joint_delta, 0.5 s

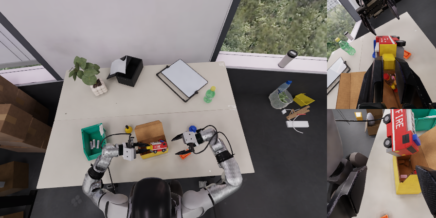R joints -70 -79 57 4 68 6 84, 244 -92 222, -20 88 -43, 98 21 -4, 61. L joints -35 56 0 -30 -36 23 -64, 239 39 239, 15 -93 -33, -88 3 -48, 14. Camera 69 -32 1002, 43 -1 -90, -2 -100 0

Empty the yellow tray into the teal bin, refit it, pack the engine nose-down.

R495500506500502497500501 L211555340538430846521486
